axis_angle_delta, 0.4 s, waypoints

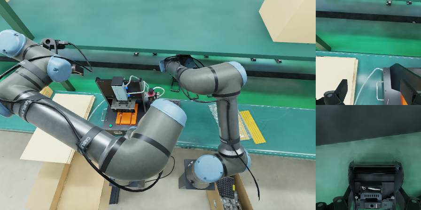R 733 -114 1, 0 0 -100, -19 -98 0, 70. L 374 442 416, 47 -1 -88, 0 -100 1, 88. Camera -126 1 953, 53 4 -85, 4 -100 -2

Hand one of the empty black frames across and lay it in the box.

right position: -6.9 -2.6 5.5; gripper: 4.0
